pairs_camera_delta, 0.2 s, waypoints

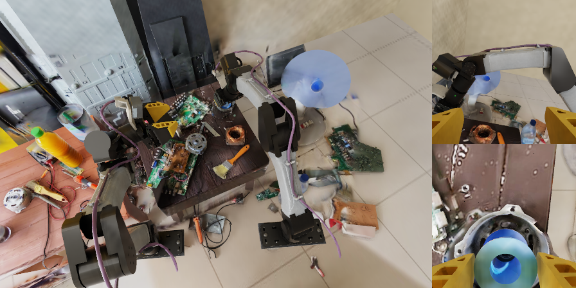R 40 -189 1007, -19 13 97, 87 -44 22, 48. L -126 -76 647, 89 -44 10, 40 67 -63, 66. Camera 843, -2 -47 -88

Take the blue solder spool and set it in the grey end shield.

R: position x=+1 y=+2 z=+1 rotation rx=-0.7 ry=-0.2 rz=+0.4 grip=-42 | L: position x=+0 y=+0 z=+0 rotation rx=+0.1 ry=+0.0 rz=+0.0 grip=+1
